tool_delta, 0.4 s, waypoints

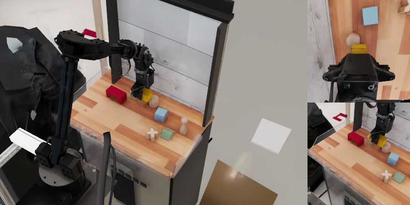R -37 797 775, 0 100 0, -55 0 -84, 28. Camera 843, 0 74 68, 100 0 0

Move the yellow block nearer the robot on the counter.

R500505475499500501490
